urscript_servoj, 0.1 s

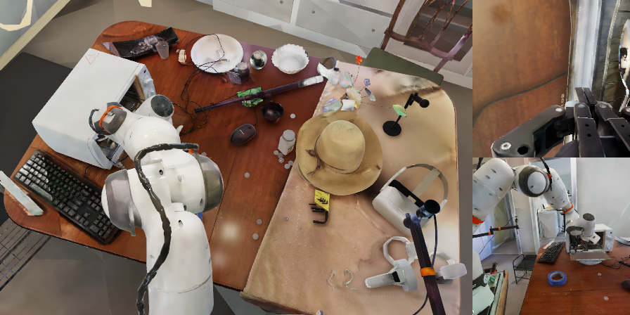R joints 2 47 20 -98 39 160 -1, 691 286 54, 20 52 -83, 30 77 56, 0. Camera 49 -91 1114, 46 -1 -89, -1 -100 0
servoj([0.0342, 0.8202, 0.3445, -1.7032, 0.6803, 2.7938, -0.0207])
rq_move(254)

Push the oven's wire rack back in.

servoj([0.0607, 0.8492, 0.3376, -1.6417, 0.6704, 2.7818, 0.0136])
rq_move(255)
